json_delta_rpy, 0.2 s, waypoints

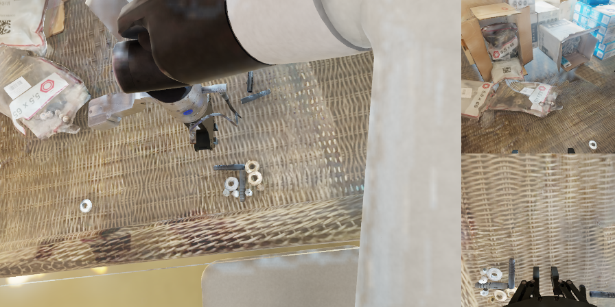R 360 -2 42, 1 10 -100, 100 -4 1, 16. L 261 436 222, 75 -32 -58, -40 -92 0, 69. Camera 113 -215 711, 29 25 -92, -7 -96 -28

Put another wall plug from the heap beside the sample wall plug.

{"right": {"position": {"x": -26.1, "y": 4.9, "z": -1.0}, "rotation": {"roll": -2.5, "pitch": 0.3, "yaw": -2.5}, "grip": 0.22}}
